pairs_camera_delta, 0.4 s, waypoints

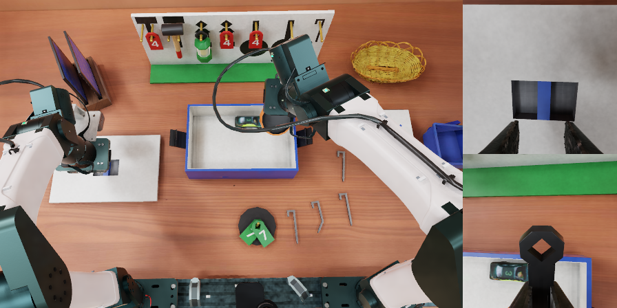R 101 -124 712, -12 -23 97, 99 1 13, 13. L -299 16 764, -3 18 98, 100 -2 3, 33. Camera 795, -1 -32 -95

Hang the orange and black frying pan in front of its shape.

R: position x=+25 y=-37 z=-11 rotation rx=+29.4 ry=+5.3 rz=+1.2 grip=-13 | L: position x=+0 y=+0 z=+0 rotation rx=-0.2 ry=-0.1 rz=+0.1 grip=-1
